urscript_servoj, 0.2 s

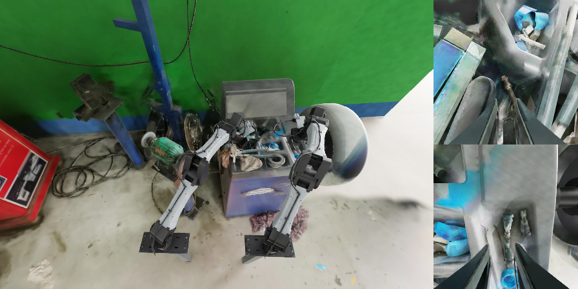R joints -24 132 127 -59 -11 -29, 517 -425 945, 48 0 -88, 12 -99 6, 27. L joints -31 154 150 -53 26 22, 498 -161 897, 19 -63 -75, -89 -44 14, 20. Camera -120 -1 1676, 62 1 -79, 3 -100 0
servoj([-0.4167, 2.3037, 2.2224, -1.0256, -0.1953, -0.5074]) # right
rq_move(186) # right
servoj([-0.5490, 2.6864, 2.6236, -0.9315, 0.4586, 0.3755]) # left
rq_move(203) # left

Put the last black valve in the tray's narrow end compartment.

servoj([-0.3263, 2.3460, 2.3152, -1.0352, -0.1285, -0.4747]) # right
rq_move(172) # right
servoj([-0.5465, 2.6497, 2.6215, -0.9390, 0.4627, 0.3761]) # left
